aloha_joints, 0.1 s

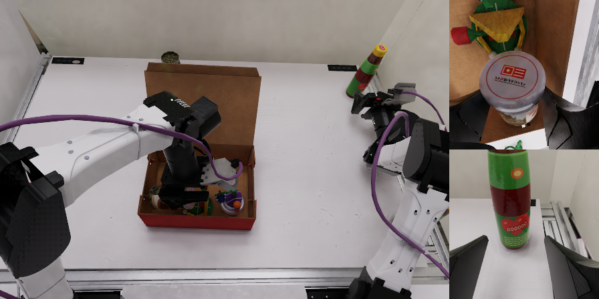R joints -23 141 71 79 -22 4, 576 -476 68, 99 0 14, 0 -100 -1, 71. L joints -41 111 91 -75 16 56, 235 83 90, -25 -15 -96, -97 11 23, 60. Camera -1 5 702, 51 -4 -86, -2 -100 4
[-0.707, 1.934, 1.581, -1.307, 0.282, 0.981, 0.67, -0.399, 2.467, 1.235, 1.385, -0.392, 0.073, 0.80]

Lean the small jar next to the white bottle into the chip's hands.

[-0.715, 1.926, 1.551, -1.249, 0.278, 0.973, 0.21, -0.399, 2.467, 1.235, 1.385, -0.392, 0.073, 0.80]
